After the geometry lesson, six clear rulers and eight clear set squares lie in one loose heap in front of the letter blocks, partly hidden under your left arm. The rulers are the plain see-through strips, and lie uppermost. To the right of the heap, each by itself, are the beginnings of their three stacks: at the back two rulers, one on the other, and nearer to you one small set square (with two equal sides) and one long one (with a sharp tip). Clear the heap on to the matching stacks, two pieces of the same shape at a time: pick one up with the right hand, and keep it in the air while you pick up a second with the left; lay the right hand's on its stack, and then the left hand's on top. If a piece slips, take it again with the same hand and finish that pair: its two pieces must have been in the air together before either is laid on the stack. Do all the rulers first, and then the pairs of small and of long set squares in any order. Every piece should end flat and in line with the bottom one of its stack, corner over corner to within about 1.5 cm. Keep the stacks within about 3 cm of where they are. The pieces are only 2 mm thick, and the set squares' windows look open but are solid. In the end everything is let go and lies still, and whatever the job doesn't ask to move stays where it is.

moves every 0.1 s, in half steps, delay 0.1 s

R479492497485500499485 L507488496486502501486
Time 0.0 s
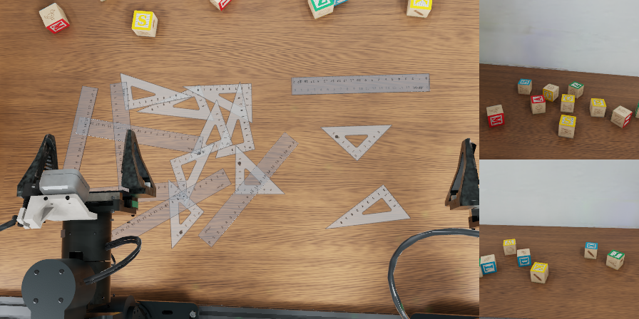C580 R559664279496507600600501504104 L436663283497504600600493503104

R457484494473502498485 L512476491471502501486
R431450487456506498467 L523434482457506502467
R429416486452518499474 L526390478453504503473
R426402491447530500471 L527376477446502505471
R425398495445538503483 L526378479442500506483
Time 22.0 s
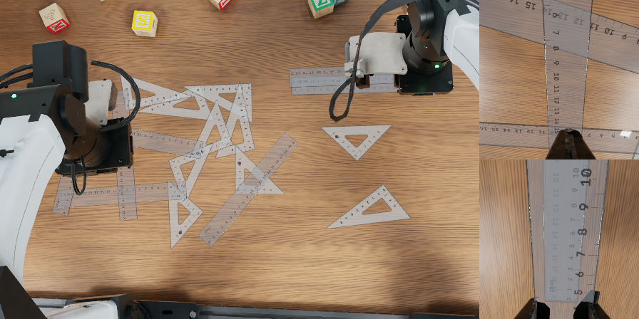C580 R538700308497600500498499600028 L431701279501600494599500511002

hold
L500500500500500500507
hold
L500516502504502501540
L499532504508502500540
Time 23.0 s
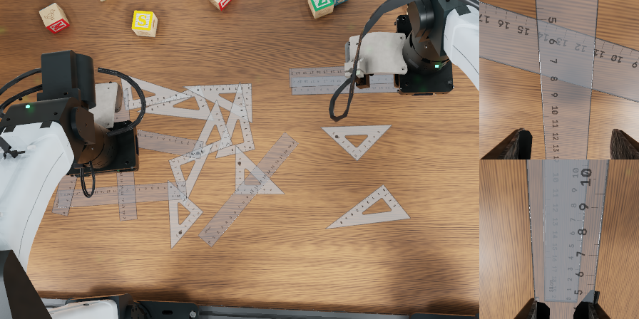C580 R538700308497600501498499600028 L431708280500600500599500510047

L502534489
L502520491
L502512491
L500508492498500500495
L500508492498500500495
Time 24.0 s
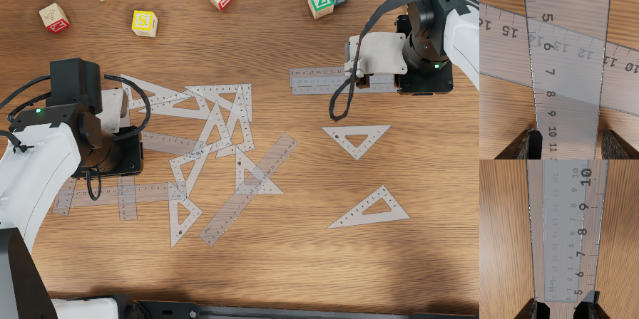C580 R538700308497600501498499600028 L431713280500600499600500510037

L501504494498500499495
L501504494498500499495
L501504496498500500495
L501504496498500500495
L501504496498500500495
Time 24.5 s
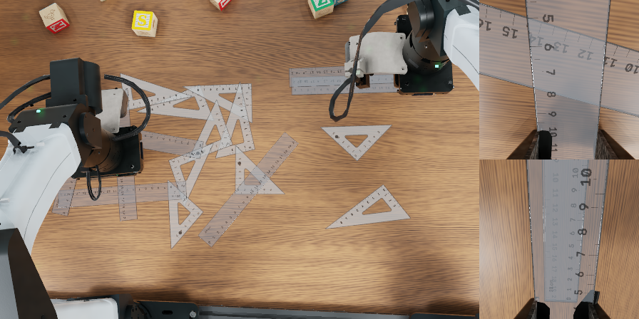C580 R538700308497600501498499600028 L431713280500600499600500510029

L501504496498500499495
L501504496498500499495
L501504496498500500495
L501504496498500500507
L499504494
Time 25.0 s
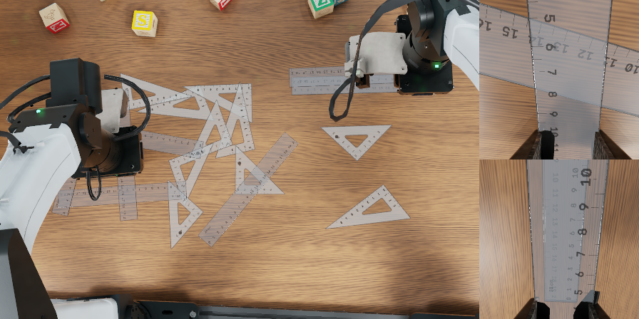C580 R538700308497600501498499600028 L431713280500600499600500510027

L499504494
L501504496
L501504496
L501504496
L501504496
L501504496
R501476498 L501498498
R501454498 L500492502
R502464501502502501500 L500478502
R503484505506502501500 L499466504
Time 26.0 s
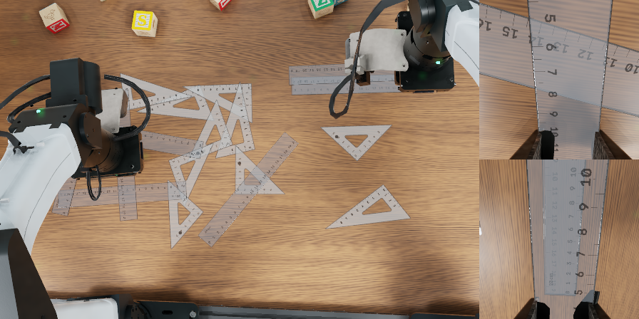C580 R538698309498600500498500600028 L431713279500600499600500510027

R502492500 L498442511
R503494497 L498418525508500500500
R504494493 L497400538516500500500
R504494493 L496396542519500502500
R503494493 L498416535517500502500
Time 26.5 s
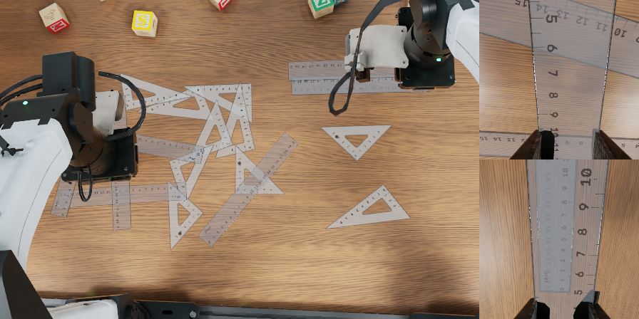C580 R538697310497600502499498600028 L432704276501600492600500510027

R504494493 L497436531515500503500
R504494493 L498454525515500501500
R502498491 L497462523513500501500
R503502493 L497464523513500501500
R503506493 L498466525513500501500
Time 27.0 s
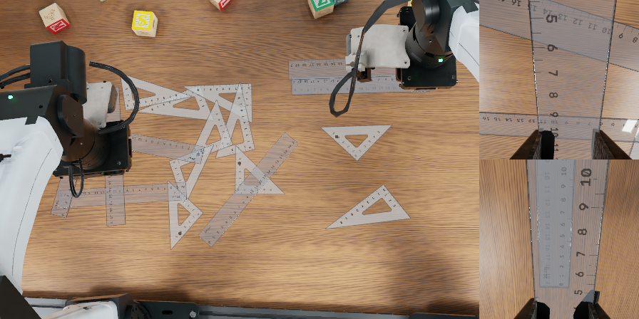C580 R538696309497600503499497600028 L432699277501600493600500510027

R501504496 L498466525513500501500
R501504498 L497466523513500501500
L498474519513500501500
L500484510506500501500
L501494504
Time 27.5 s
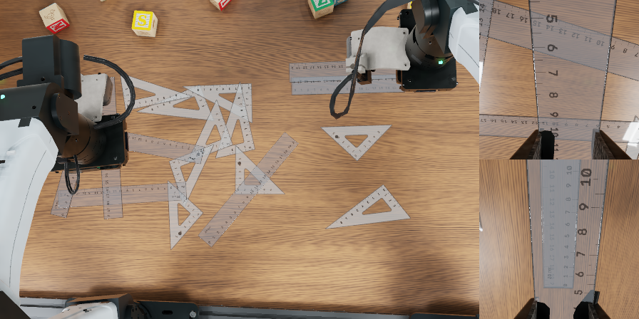C580 R538696309498600502499498600028 L431695280500600498600500510027

hold
hold
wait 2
R500522502
R499544506
R500560502
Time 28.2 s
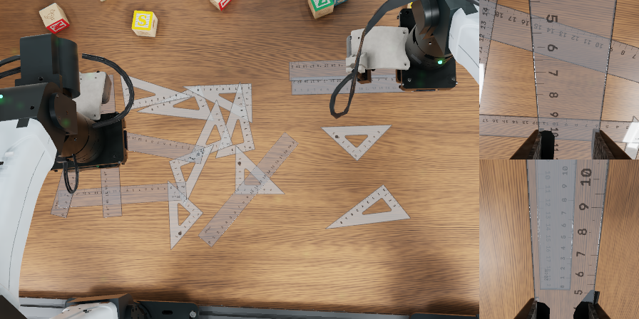C580 R538697310497600504499496600028 L431695280500600499600500510027

R501570498
R502568491491500498500
R504562489489500498500
R502544491491500498500
R503532493493500497500
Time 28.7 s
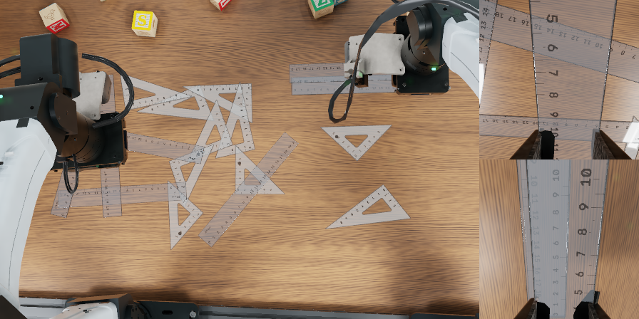C580 R538705311497600506499494600028 L431695281500600499600500510027

R500528492493500497500
R500526492491500498500
R500524492491500498500
R501524494493500497500
R499518494494500499514
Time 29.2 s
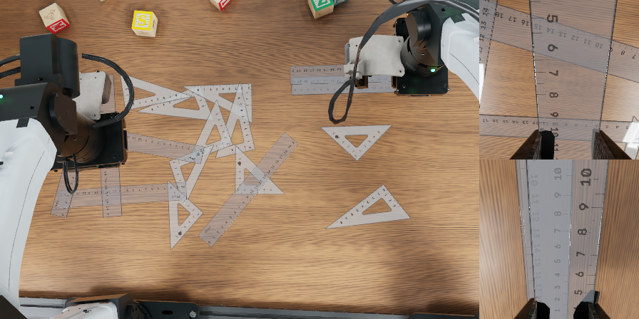C580 R538707310497600505499495600028 L431695281500600499600500510027

R499508496498500499513
R498494499498500500507 L525500509500516500500
R500486500 L551500517500530500500
R499466502 L592498532500554502500
R497446505 L616498538500570502500
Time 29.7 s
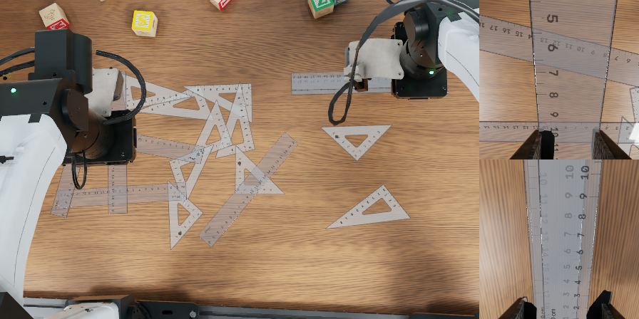C580 R539708309498600501500499600040 L437694282500600499600500501027

R498424499507498503507 L634498545500584502500
R501408485511498502507 L640500545500590502500
R508408447513496501500 L643500549500594502500
R516422410515494501500 L643500549500596502500
R524454375510494500500 L641500549500596502500
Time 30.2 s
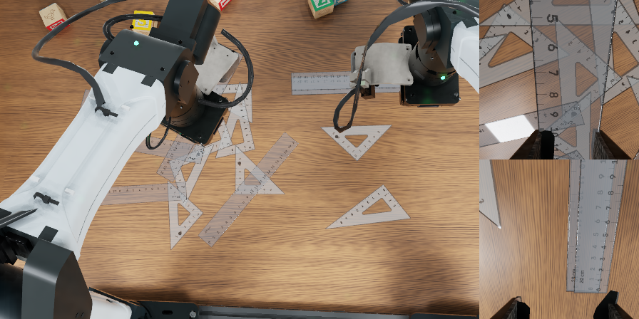C580 R540698301499600500500500600046 L466694293500600498585499447027

R524480365506492499500 L643500549502598501500
R518490383506492499500 L643500549502600501500
R514494402508492498500 L645500548502600501500
R509492432508494498500 L627502544502592501500
R507492449508494498500 L610504538502582501500
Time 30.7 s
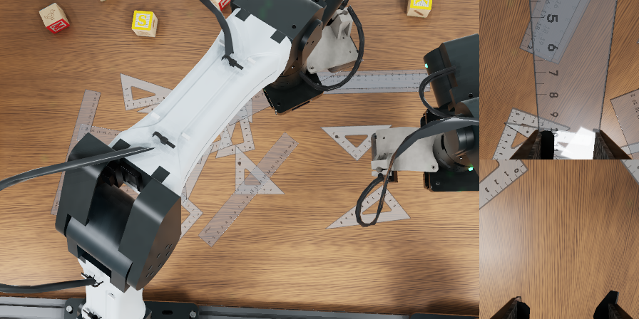C580 R546695275500600500497500600046 L498693303500600498538498408027

R502492475506496501500 L579504529502564501500
R499494488 L561506523504552501500
R497492497 L533506511502534501500
R497494497 L515506503500522502500
R498492499 L504506499499512502500
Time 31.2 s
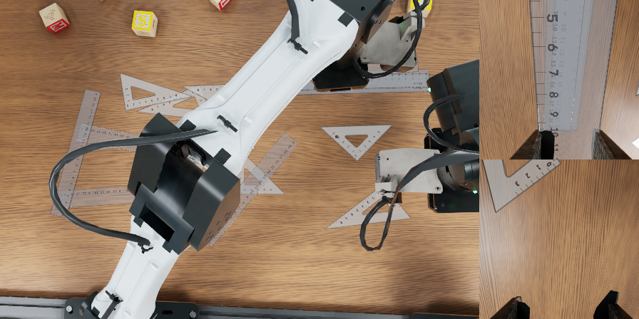C580 R547695271501600501496499600046 L512693309499600500506500400027

R498492499 L503508497500508502500
R496492501 L503510497500506502500
R496496499 L501512498499506502500
L501510494
L503510497
